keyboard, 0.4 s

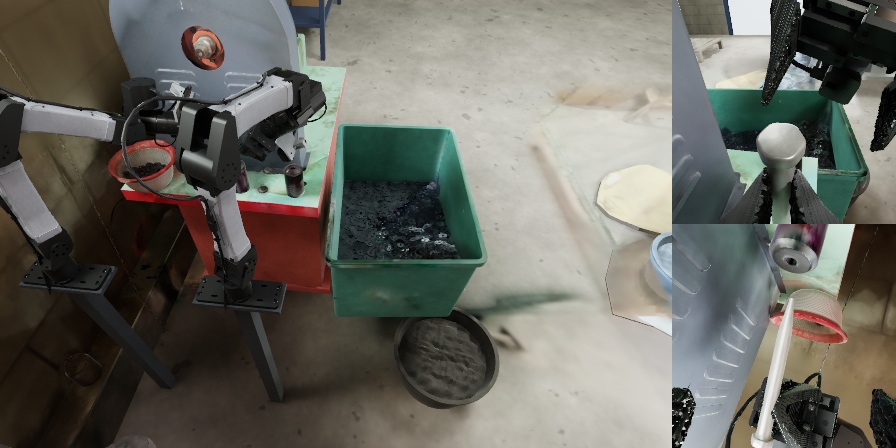R -217 580 801, -70 59 40, -27 29 -92, 93. L -294 574 830, 99 14 5, 4 4 -100, 12. Camera 1258, 0 75 66, 100 0 0

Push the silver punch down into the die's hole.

R> d7 r15 w5 i2 q1 l7 L> f7 w9 k1 q3 j3 x12
